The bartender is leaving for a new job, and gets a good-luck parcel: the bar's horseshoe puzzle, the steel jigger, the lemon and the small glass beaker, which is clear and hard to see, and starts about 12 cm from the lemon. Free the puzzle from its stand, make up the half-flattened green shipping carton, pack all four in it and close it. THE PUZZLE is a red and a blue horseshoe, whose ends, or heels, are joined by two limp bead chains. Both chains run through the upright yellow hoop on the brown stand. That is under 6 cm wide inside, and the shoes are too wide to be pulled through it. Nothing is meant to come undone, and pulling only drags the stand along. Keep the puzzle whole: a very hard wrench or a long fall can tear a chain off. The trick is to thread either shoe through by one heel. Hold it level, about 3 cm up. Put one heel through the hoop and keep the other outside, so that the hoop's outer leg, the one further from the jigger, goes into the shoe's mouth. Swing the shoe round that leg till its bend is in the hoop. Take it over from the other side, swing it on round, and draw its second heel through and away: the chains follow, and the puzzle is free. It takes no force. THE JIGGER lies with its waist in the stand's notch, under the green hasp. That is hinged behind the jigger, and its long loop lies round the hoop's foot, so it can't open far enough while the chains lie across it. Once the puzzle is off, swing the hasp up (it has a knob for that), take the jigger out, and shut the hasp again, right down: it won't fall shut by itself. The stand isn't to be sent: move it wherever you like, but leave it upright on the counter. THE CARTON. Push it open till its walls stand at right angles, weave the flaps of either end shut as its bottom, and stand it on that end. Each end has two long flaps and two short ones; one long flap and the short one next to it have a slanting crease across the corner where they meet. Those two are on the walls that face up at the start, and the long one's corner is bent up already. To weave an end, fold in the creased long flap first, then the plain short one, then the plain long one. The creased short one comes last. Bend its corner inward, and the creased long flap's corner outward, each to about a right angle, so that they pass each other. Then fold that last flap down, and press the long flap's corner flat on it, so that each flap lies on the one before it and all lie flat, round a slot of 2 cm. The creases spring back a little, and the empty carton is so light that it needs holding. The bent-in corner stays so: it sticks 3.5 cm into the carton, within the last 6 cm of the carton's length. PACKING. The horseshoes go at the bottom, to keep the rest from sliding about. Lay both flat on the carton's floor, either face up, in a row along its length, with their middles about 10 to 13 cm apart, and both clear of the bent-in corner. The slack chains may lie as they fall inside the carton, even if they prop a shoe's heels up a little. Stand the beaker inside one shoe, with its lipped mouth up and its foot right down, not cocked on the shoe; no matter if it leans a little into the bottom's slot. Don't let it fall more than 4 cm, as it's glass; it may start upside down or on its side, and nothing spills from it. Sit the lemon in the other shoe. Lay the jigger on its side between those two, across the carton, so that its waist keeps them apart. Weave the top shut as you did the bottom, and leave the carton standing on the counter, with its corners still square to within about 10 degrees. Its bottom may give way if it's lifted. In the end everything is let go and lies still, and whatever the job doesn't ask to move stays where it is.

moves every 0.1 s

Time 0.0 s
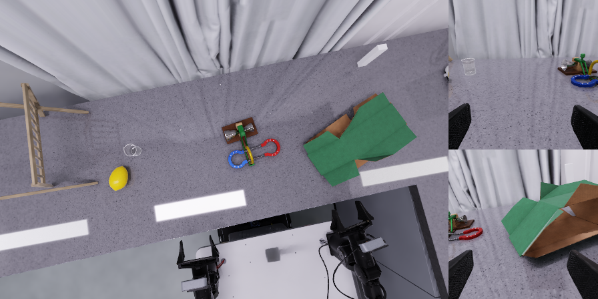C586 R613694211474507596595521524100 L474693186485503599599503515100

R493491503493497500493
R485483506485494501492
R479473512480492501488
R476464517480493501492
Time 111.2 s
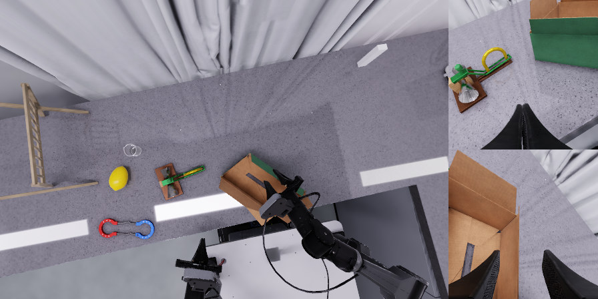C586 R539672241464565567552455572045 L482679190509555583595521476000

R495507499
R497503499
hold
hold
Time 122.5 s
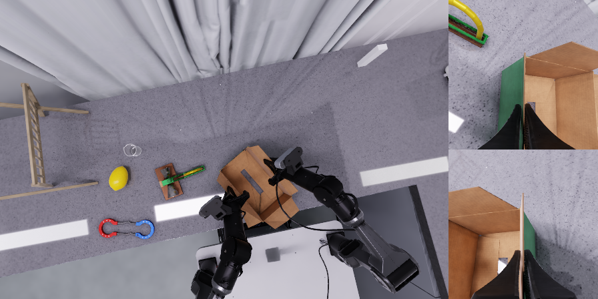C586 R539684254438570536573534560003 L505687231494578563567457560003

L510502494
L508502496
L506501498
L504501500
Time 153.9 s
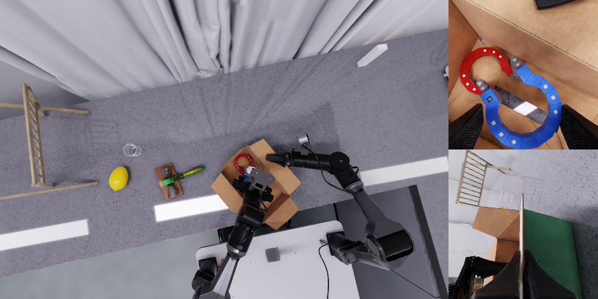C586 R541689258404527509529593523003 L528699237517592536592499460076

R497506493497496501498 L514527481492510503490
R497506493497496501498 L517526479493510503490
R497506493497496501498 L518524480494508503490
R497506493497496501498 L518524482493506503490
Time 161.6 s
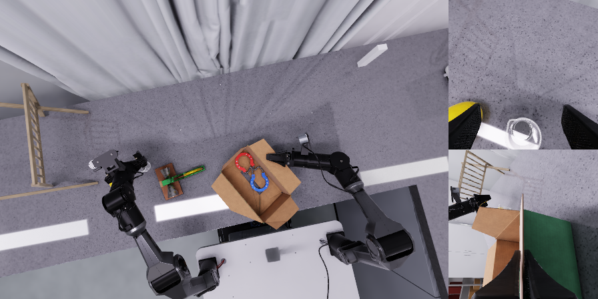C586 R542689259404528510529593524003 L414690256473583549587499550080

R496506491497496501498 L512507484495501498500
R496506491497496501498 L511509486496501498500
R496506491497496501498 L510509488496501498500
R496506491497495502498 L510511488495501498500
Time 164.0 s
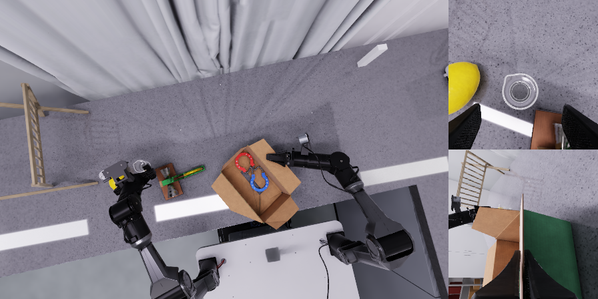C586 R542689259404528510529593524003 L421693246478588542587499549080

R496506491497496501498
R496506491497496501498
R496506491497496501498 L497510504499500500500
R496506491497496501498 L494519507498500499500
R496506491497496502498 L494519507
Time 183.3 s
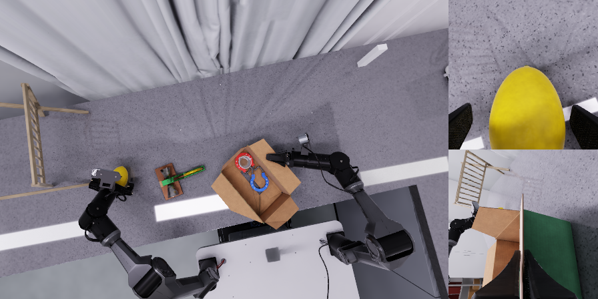C586 R541689258404528510529593524003 L393711239487588545595524480097

R497506492497496501498 L504499498
R497506492497496501498 L504499498499501499461
R497506492497496501498 L504499498499501499461
R497506492497496501498 L504499498499501499476
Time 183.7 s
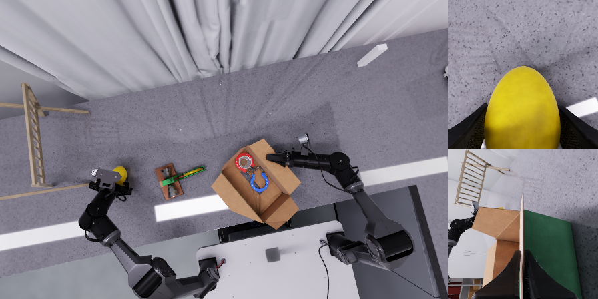C586 R541689258404528510529593524003 L393711239487588545595524480063

R497506492497496501498 L503499498499501499494
R497506492497496501498 L503499498
R497506492497496501498 L503499498
R497506492497496501498 L502499498
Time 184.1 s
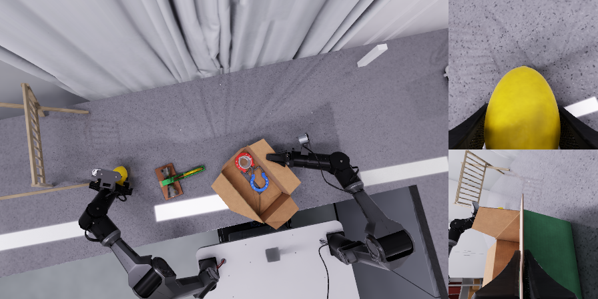C586 R541689258404528510529593524003 L393711239488588545595524479061

R497506492497496501498 L502487498500499500500
R497506492497496501498 L502475498501499501500
R497506492497496501498 L501454496505497506500
R497506492497496502498 L499434496508494513500
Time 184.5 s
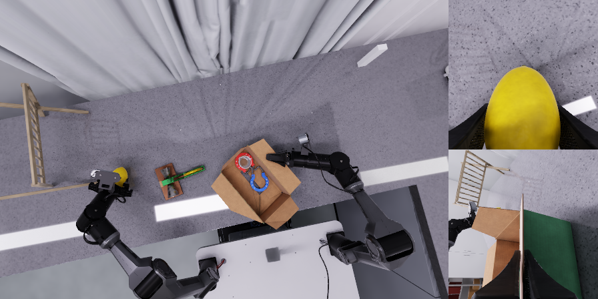C586 R541689258404528510529593524003 L395705238488588545595524480061

R497506492497496501498 L501425498510494516500
R497506492497496501498 L504428499510494516500
R497506492497496501498 L513442505509496513500
R497506492497496501498 L521453510508498510500
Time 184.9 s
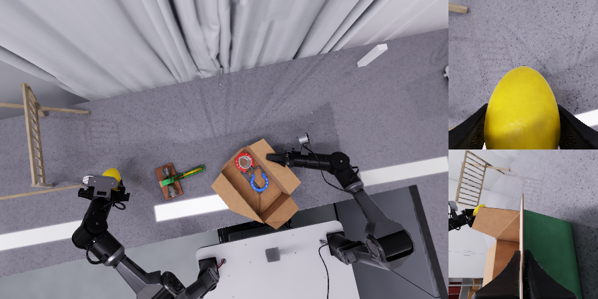C586 R541689258404528510529593524003 L400685238475582551592537485061

R497506492497496501498 L528467514506501507500
R497506492497496501498 L531478516505502504500
R497506492497496502498 L530484515504502503500
R497506492497496501498 L530487514504503503500
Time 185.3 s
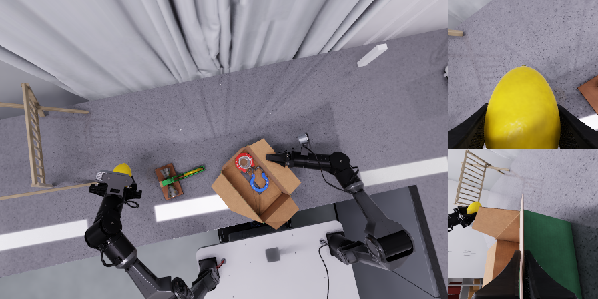C586 R541689258404528510529593524003 L413679242478581554591538481061

R497506492497496501498 L532488513503503503500
R497506492497496501498 L533489513503504502500
R497506492497496501498 L519490510504501503500
R497506492497496501498 L519491508503502503500
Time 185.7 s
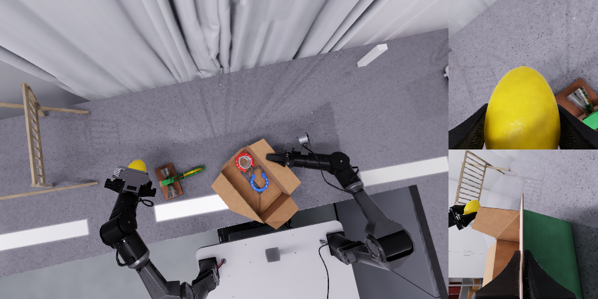C586 R541689258404528510529592524003 L426677245482581556590537475061

R497506492497496501498 L524492507503502502500
R497506492497496501498 L531491509503503502500
R497506492497496501498 L520493508503502502500
R497506492497496501498 L521493506503502502500
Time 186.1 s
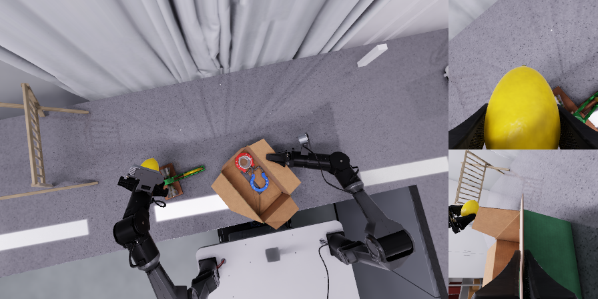C586 R541689258404528510529592524003 L437675246486581557589536470061

R497506492497496501498 L524494505503502502500
R497506492497496501498 L532494505503504502500
R497506492497496502498 L521494506503502502500
R497506492497496502498 L520494505503502502500
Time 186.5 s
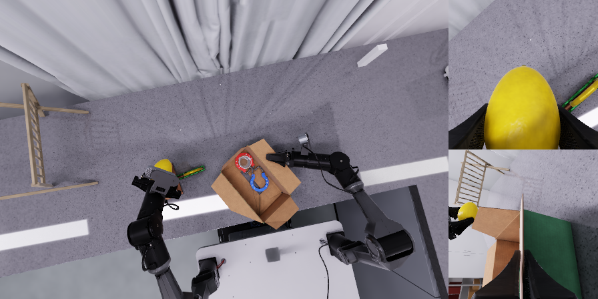C586 R541689258404528510529592524003 L449674246491581558587535465061

R497506492497496501498 L524495503503502502500
R497506492497496501498 L532496502503504501500
R497506492497496501498 L521496504503502502500
R497506492497496501498 L520496503503503502500
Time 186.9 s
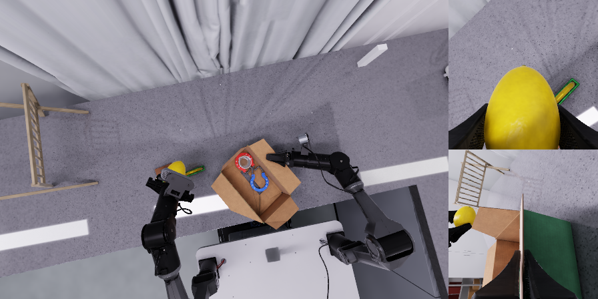C586 R541689258404528510529592524003 L460673244495581558585533460061

R497506492497496501498 L524497501503503502500
R497506492497496502498 L531498499502504501500
R497506492497496501498 L521498503503502501500
R497506492497496501498 L520498501503502501500
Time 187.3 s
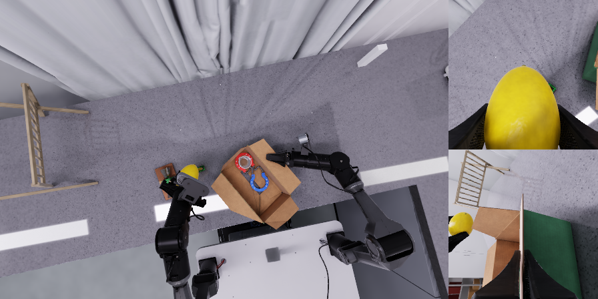C586 R541689258404528510529592524003 L471672242500581558583532455061

R497506492497496501498 L524500498502503501500
R497506492497496501498 L531500496502505501500
R497506492497496501498 L520500501502503502500
R497506492497496501498 L520501499502503502500
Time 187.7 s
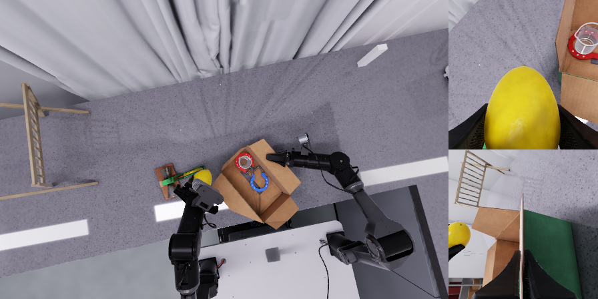C586 R541689258404528510529592524003 L481671238505581558581531449061

R497506492497496501498 L523502496502503501500
R497506492497496501498 L530503492502505501500
R497506492497496502498 L519502498502503501500
R497506492497496501498 L519502497502503501500
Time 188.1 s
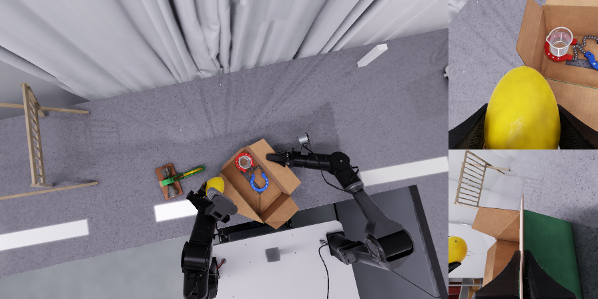C586 R541689258404528510529592524003 L491671232510582557577529444061

R497506492497496501498 L522503495502504501500
R497506492497496501498 L529504490501505501500
R497506492497496501498 L519503497502503502500
R497506492497496502498 L518504495502503502500
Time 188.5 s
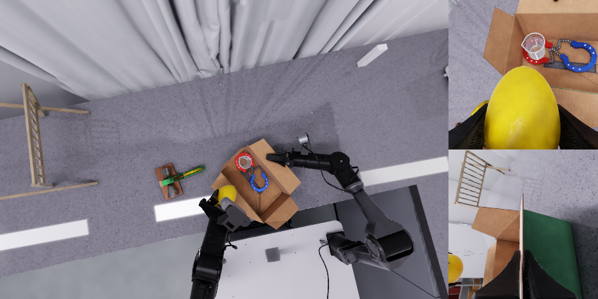C586 R541689258404528510529592524003 L501671226515582556574528438061

R497506492497496502498 L520506491501504501500
R497506492497496501498 L524507488501505501500
R497506492497496501498 L517506495501503501500
R497506492497496501498 L513506497501503502500
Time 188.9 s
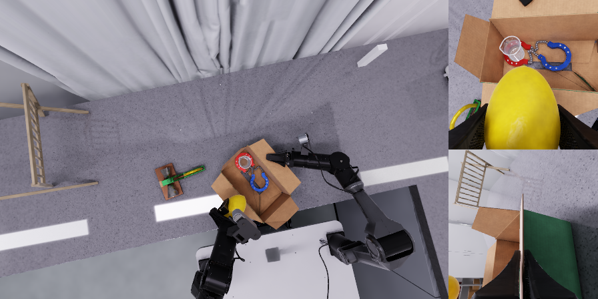C586 R541689258404528510529592524003 L508671218521582554570527433061

R497506492497496501498 L511507499501502502500
R497506492497496502498 L511507499502502502500
R497506492497496501498 L509507501502501502500
R497506492497496501498 L507506505502501502500
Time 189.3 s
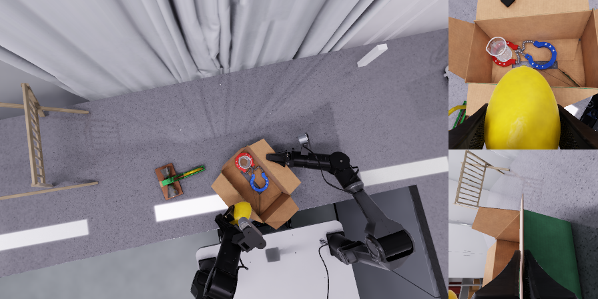C586 R541689258404528510529592524003 L512672213523582553567526430061

R497506492496496502498 L505506508502500502500
R497506492496496501498 L505506509502500503500
R497506492497496501498 L505506509502500502500
R497506492497496502498 L505506509502500502500
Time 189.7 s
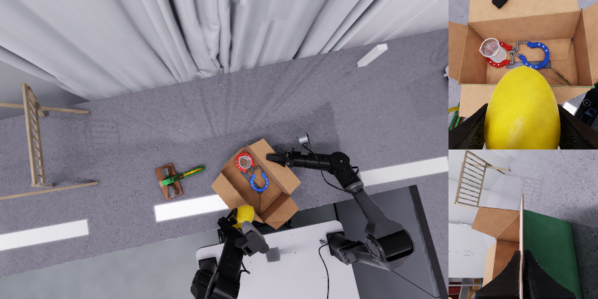C586 R541689258404528510529592524003 L514672210525582552565525429061

R497506492497496502498 L504506509502500503500
R497506492497496501498 L503505512502499503500
R497506492497496501498 L501505514502499503500
R497506492497496501498 L500505515502498503500
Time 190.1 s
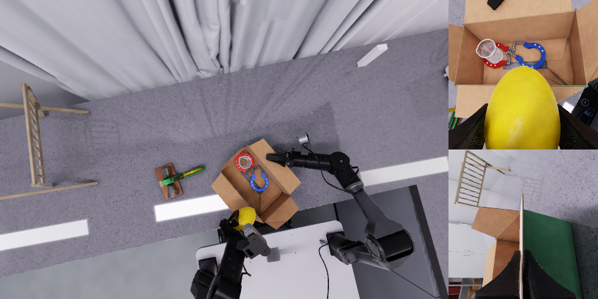C586 R541689258404528510529592524003 L515672209526582552565525428061

R497506492496496502498 L500506515502498503500
R497506492496496502498 L499506515502498503500
R497506492497496501498 L499505516502499503500
R497506492497496501498 L500505515
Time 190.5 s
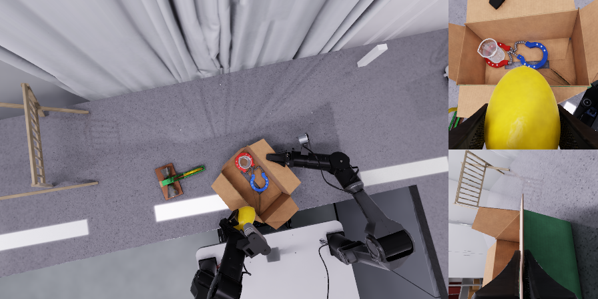C586 R541689258404528510529592524003 L515673210524582552565527429061

R497506492497496501498 L501504512
R497506492497496502498 L500502508
R497506492497496502498 L499500504
R497506492497496501498 L499499502
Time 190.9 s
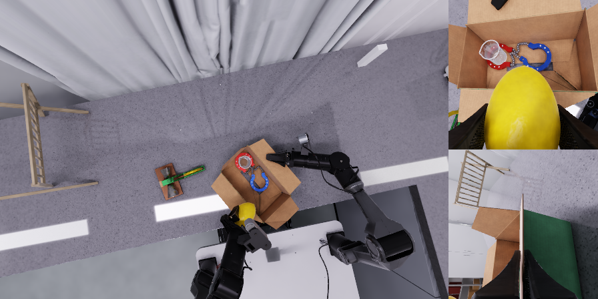C586 R541689258404528510529592524003 L515674212523582553565528429061

R497506492497496501498
R497506492497496502498
R497506492496496502498
R497506492497496501498 L509505510499500500500
R497506492497496501498 L518512520497500501500
R497506492497496502498 L525516527496500501500
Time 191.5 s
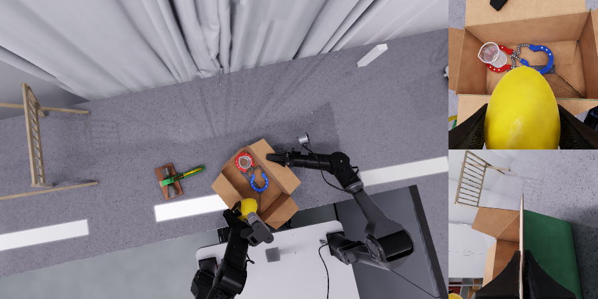C586 R541689258404528510529592524003 L518677217522583551564527428061

R497506492496496501498 L528517528496500501500
R497506492497496501498 L529515527496500501500
R497506492496496502498 L529513526496500501500
R497506492496496501498 L527513524497500501500
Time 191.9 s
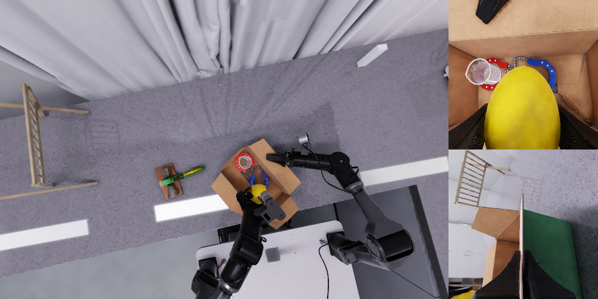C586 R541689258404528510529592524003 L527684227520587546563525426061

R497506492497496501498 L525513522497500500500
R497506492496496502498 L521514517498500500500
R497506492496496502498 L517515513498500500500
R497506492497496501498 L511517506
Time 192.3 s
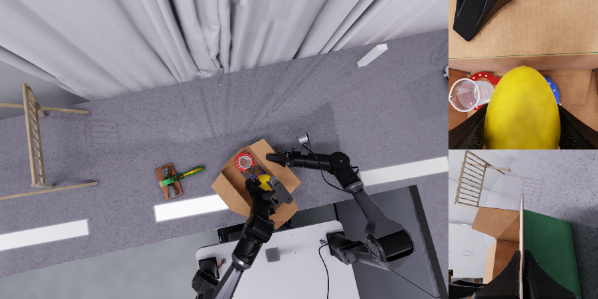C586 R541689258404528510529592524003 L534693235518589542562523425061

R497506492497496501498 L507518502
R497506492496496502498 L503519498
R497506492496496502498 L501522495
R497506492497496501498 L501522495
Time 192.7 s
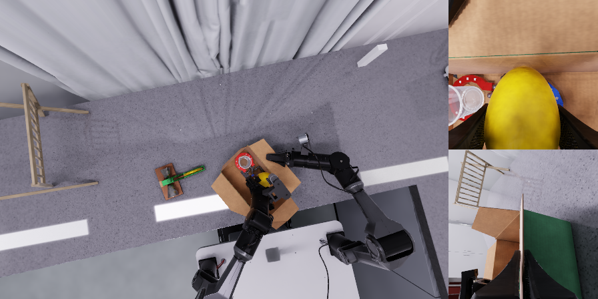C586 R541689258404528510529592524003 L535703236518589542562522425061

R497506492497496501498 L501521495
R497506492496496502498 L501513495
R497506492496496502498 L501505495
R497506492497496501498 L501498495
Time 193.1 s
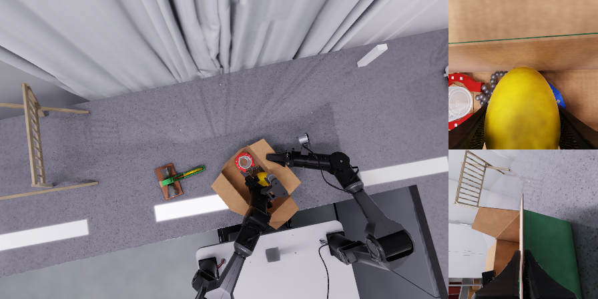C586 R541689258404528510529592524003 L535709236519589542562523425061

R497506492497496501498 L500496495
R497506492496496502498 L500495494
R497506492497496502498 L500495494
R497506492497496501498 L500495494500500499516
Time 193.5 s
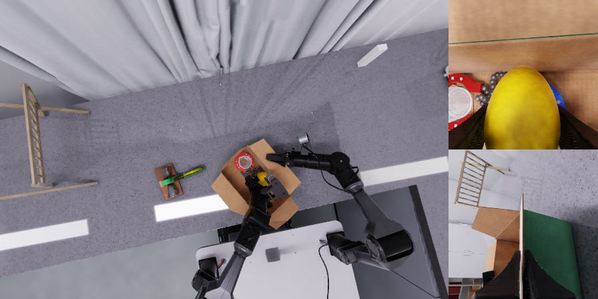C586 R541689258404528510529592524003 L535709236519589542562523425064

R497506492497496501498 L500495494500500499516
R497506492497496502498 L500495494500500499509
R497506492497496502498 L499495495
R497506492497496501498 L499495496
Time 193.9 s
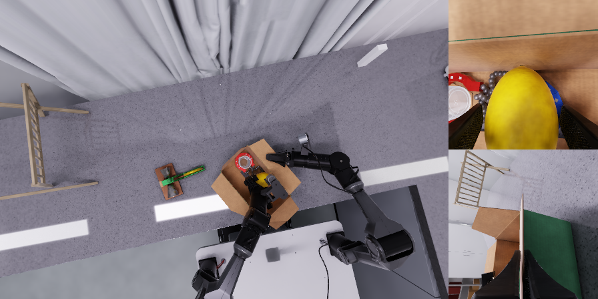C586 R541689258404528510529592524003 L535709235519588543562523425076

R497506492497496501498 L499497498
R497506492496496502498 L499488498
R497506492497496502498 L499478498
R497506492497496501498 L499467498
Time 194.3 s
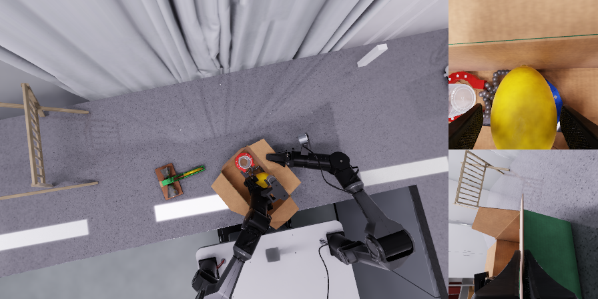C586 R541689258404528510529592524003 L535705235519588543562523425076

R497506492497496501498 L500461498
R497506492496496502498 L499452494503501498500
R497506492496496502498 L498446491506501496500
R497506492497496501498 L495443489507500494500
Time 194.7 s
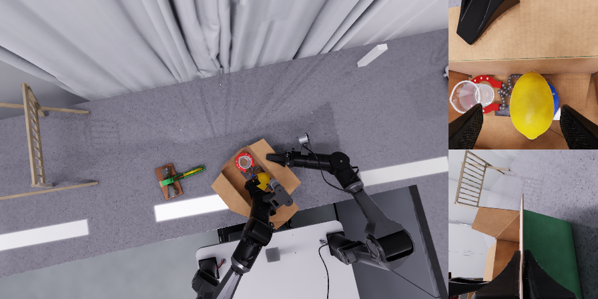C586 R541689258404528510529592524003 L534689234521586547563525427076

R497506492497496501498 L494443489508499493500
R497506492496496502498 L492457490506494492500
R497506492496496502498 L489469491505490490500
R497506492497496501498 L487481493503485489496
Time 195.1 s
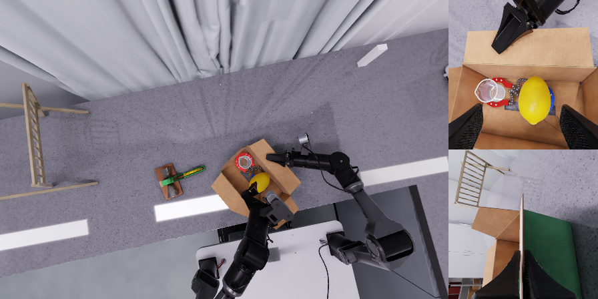C586 R541689258404528510529592524003 L531674229526580555571523433076

R497506492497496501498 L485489495502483489500
R497506492496496502498 L484494498502481489494
R497506492496496502498 L484497499502481489500
R497506492497496501498 L484499500502480488495
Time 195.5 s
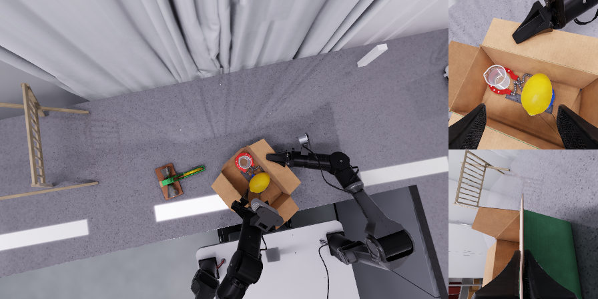C586 R541689258404528510529592524003 L525672226522576561586514451069

R497506492497496501498 L484500501502480488500
R497506492496496502498 L484501501503479488500
R497506492496496502498 L484501501503479489500
R497506492497496501498 L484501501502479489495
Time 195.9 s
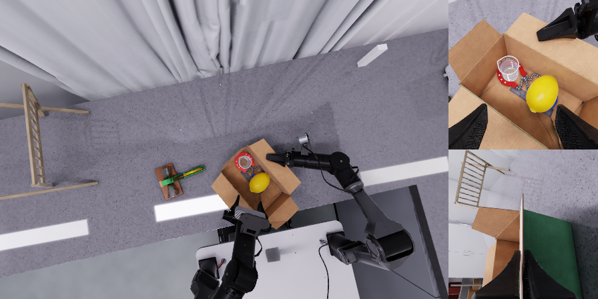C586 R541689258404528510529592524003 L519672223517573567597501474066

R497506492497496501498 L483501502502479489495
R497506492496496502498 L483502502502480490494
R497506492496496502498 L482503501502480490500
R497506492497496501498 L482503501502480491495
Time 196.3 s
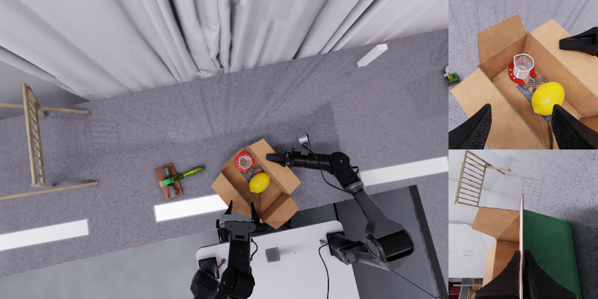C586 R541689258404528510529592524003 L514671221510570571599487499059

R497506492497496501498 L482503502501479491500
R497506492496496502498 L480504502501479492500
R497506492496496502498 L478506501500479493500
R497506492497496501498 L476508501500478494494
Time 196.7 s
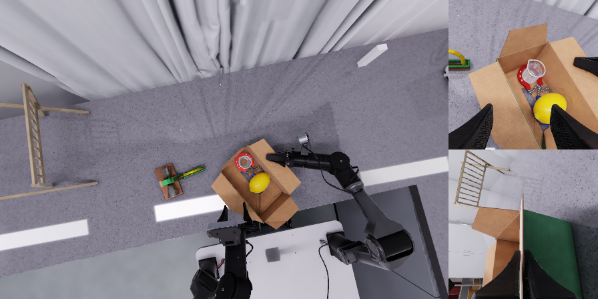C586 R541689258404528510529592524003 L508671219503568574594472522055

R497506492497496501498 L475508501499478494494
R497506492496496502498 L473509503499478496495
R497506492496496502498 L472509503498478497500
R497506492497496501498 L468510505498478499500
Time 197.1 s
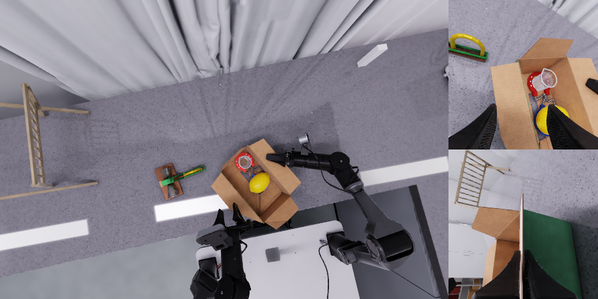C586 R541689258404528510530592524003 L502672218494568573582461543049

R497506492497496501498 L464511506498478500500
R497506492496496502498 L460514509497478502500
R497506492496496502498 L456516510496478504500
R497506492497496501498 L453518514494481509500
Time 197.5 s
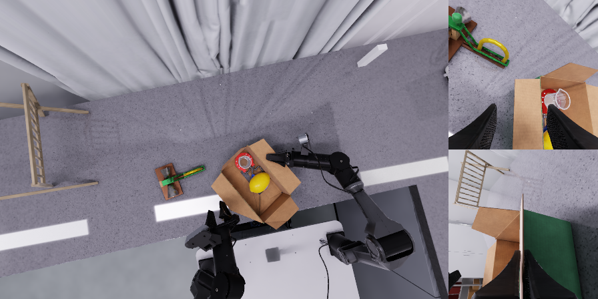C586 R541689258404528510530592524003 L492673218482569570567456560049

R497506492497496501498 L452522518491483513500
R497506492496496502498 L452525521490486515500
R497506492496496502498 L452524522490487516500
R497506492497496501498 L451521522490488516500
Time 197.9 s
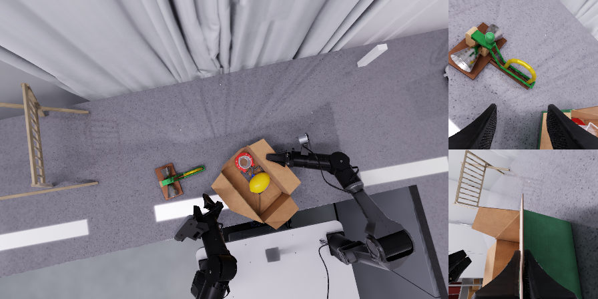C586 R541689258404528510530592524003 L479679222466572560559466574049

R497506492497496501498 L452519523490489516500
R497506492496496502498 L460516519491492515500
R497506492496496502498 L465514517492494514500
R497506492497496501498 L467512515493494513500
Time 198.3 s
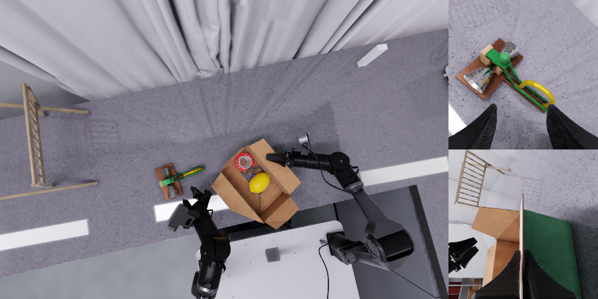C586 R541689258404528510530592524003 L469684227456573552554475581049

R497506492497496501498 L469510514493494512500
R497506492496496502498 L472509512493495512500
R497506492496496502498 L474508510493496511500
R497506492497496501498 L476507507494496510500
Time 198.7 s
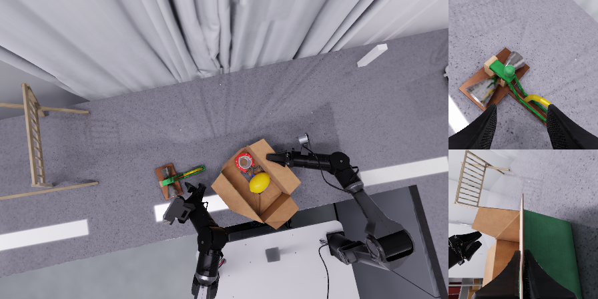C586 R541689258404528510530592524003 L463686230450573548551480584049

R497506492497496501498 L478506506494497510500
R497506492496496502498 L479505506494497510500
R497506492496496502498 L480505506494497510500
R497506492497496501498 L479505506494497510500
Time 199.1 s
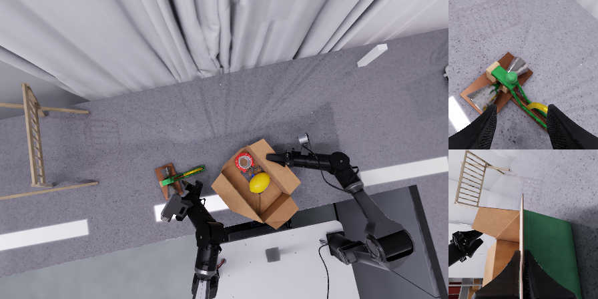C586 R541689258404528510530592524003 L461687231448572546550482585049

R497506492497496501498 L481505504494497509500
R497506492496496502498 L483503502495498508500
R497506492496496502498 L485502502495498508500
R497506492496496501498 L486502501495498508500
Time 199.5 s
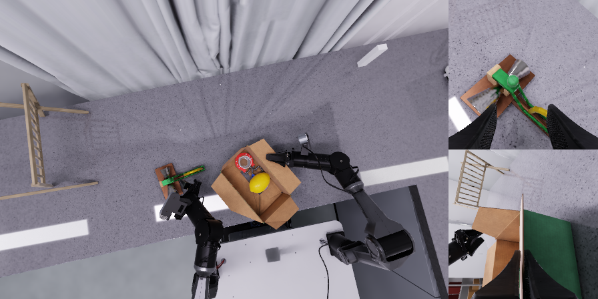C586 R541689258404528510530592524003 L459688232447572545549483586049

R497506492497496501498 L487502501495499508500
R497506492497496502498 L487502501495499508500
R497506492497496502498 L489502500496499507500
R497506492497496501498 L492500498497498504500
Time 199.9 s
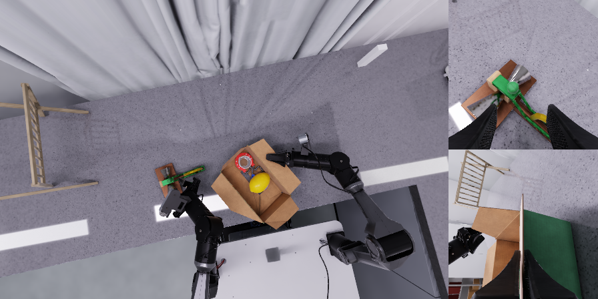C586 R541689258404528510530592524003 L457688233443570543550488586049

R497506492497496501498 L495500498498498502500
R497506492497496501498 L497500498
R497506492497496502498
R497506492497496502498
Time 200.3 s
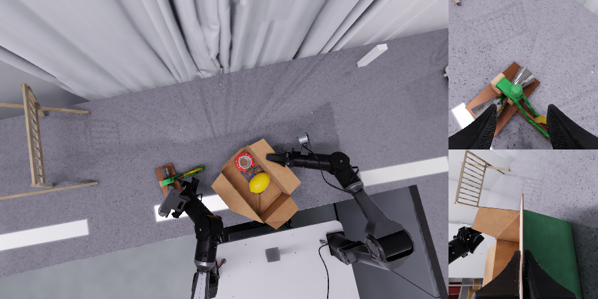C586 R541689258404528510530592524003 L456688232442570541549490586049

R497506492497496501498
R497506492497496501498
R497506492497496502498 L493511503499496504500
R497506492497496502498 L486522507497492508500
R497506492497496501498 L482528509497491509500
R497506492497496501498 L480529507497491509500
